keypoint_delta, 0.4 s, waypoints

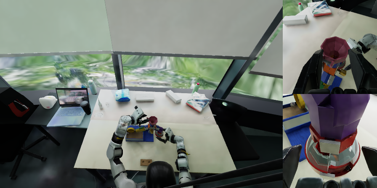R 154 957 486, -77 36 53, 57 1 82, 81. L 41 703 467, 82 40 41, 45 1 -89, 33. Camera 1016, 0 71 70, 100 0 0

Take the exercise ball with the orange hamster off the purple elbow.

R500501501497498497502498504 L500500500502500496498500504
